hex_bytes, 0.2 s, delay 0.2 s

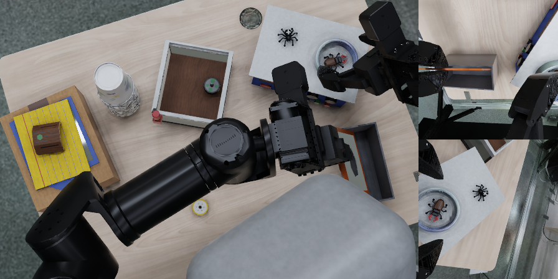R 243 1085 341, -35 82 45, 79 0 61, 92. L 234 1066 136, 48 88 0, 86 -47 19, 3. Camera 1233, 0 99 16, 100 0 0

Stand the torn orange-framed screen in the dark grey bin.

8008008008008008000018047FA852800800800FFF
